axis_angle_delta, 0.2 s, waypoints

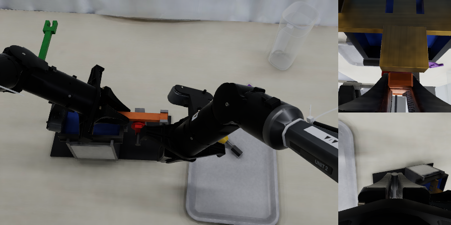R 248 -16 125, -3 48 -88, -8 87 48, 11. L 327 81 126, 3 -74 -67, 100 4 0, 16. Camera -15 -45 743, 50 4 -86, 8 -100 0

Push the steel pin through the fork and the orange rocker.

right position: 0.8 0.3 0.7; rotation: 0.58 0.22 -0.78 2.6; gripper: 0.0
left position: 0.0 0.0 0.0; gripper: 0.0
